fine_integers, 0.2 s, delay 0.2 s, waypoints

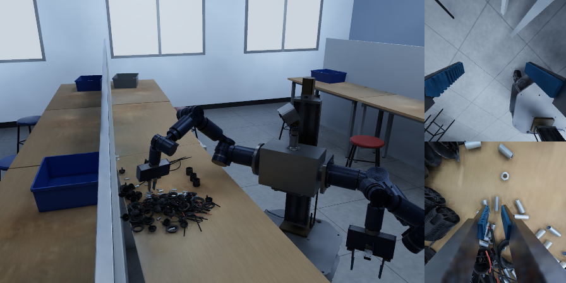R 467 -604 32, -14 -29 -95, -90 43 0, 19. L 469 436 -39, 11 2 -99, 2 -100 -2, 92. Base. Head -58 32. Camera 1687 479 871, -81 -48 -34, -51 86 0
46715,-60381,3227,15234,-24124,2511,1938,46928,43583,-3918,-31153,-271,-1692,9155,0,0,0,-10103,5579

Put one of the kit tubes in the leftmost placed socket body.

46104,-61089,2872,15819,-25328,1344,1902,46933,43556,-3940,-31139,-298,-1871,9160,0,0,6,-10085,5557
